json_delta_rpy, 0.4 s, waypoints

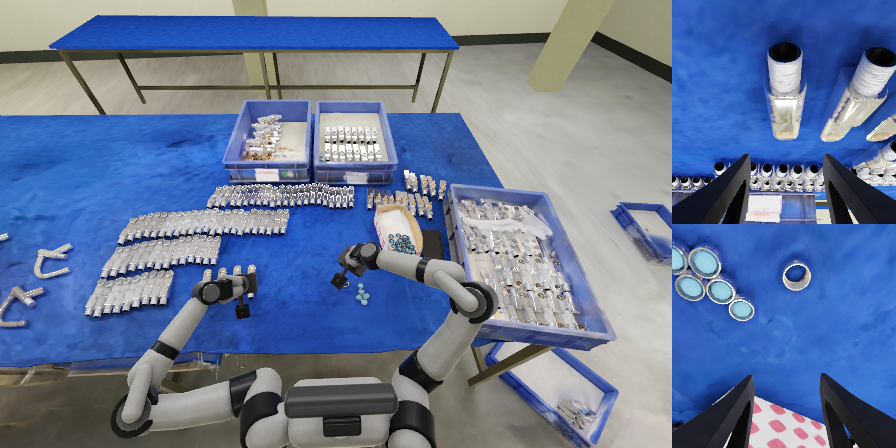R 463 -85 104, 21 -11 -97, 62 78 5, 42. L 430 308 79, 54 6 -84, -11 99 -1, 45. Camera -69 18 1013, 63 -3 -77, -4 -100 2

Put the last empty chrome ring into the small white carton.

{"right": {"position": {"x": -19.6, "y": 32.4, "z": -29.6}, "rotation": {"roll": 3.1, "pitch": 8.7, "yaw": 0.2}, "grip": 0.48}, "left": {"position": {"x": 0.3, "y": 0.2, "z": 0.1}, "grip": 0.51}}
